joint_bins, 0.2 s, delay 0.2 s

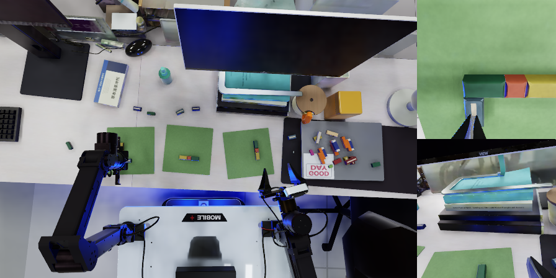R joints 12 2 1 -2 1 9, 242 -256 154, 98 20 -8, 18 -97 -16, 88. L joints 1 91 58 -53 0 -90, 278 305 32, 0 -1 -100, 100 0 0, 0. Camera 273 4 958, 9 -3 -100, -1 -100 3

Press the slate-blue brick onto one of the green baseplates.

128 128 128 128 128 128 255 128 131 124 130 128 128 0
